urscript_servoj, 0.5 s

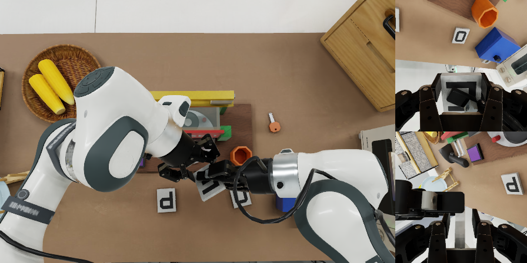R joints 21 -7 0 -128 70 120 7, 451 0 256, -5 87 -50, -40 -47 -78, 34. L joints -21 13 -7 -92 -36 93 -46, 468 2 251, -40 -47 -79, 49 -83 25, 60. Camera 484 11 870, 13 1 -99, -1 -100 -1
servoj([0.3750, -0.1232, 0.0085, -2.2266, 1.2275, 2.1010, 0.1233]) # right
rq_move(156) # right
servoj([-0.3595, 0.2320, -0.1272, -1.6039, -0.6227, 1.6278, -0.7957]) # left
rq_move(80) # left

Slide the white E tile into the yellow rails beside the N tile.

servoj([0.3750, -0.1231, 0.0064, -2.2240, 1.2276, 2.1010, 0.1225]) # right
rq_move(166) # right
rq_move(196) # left
